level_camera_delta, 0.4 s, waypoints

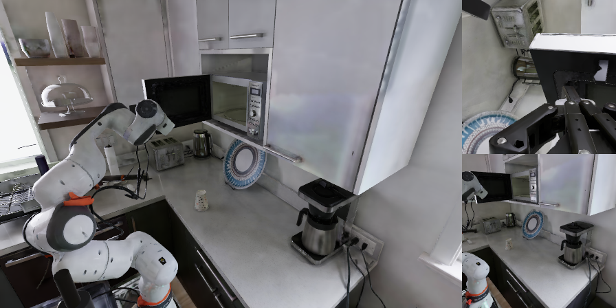R -353 316 1090, -17 42 89, -7 -91 41, 0. Camera 897, 0 40 91, 100 0 0

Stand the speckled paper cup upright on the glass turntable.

R500508490497500499500
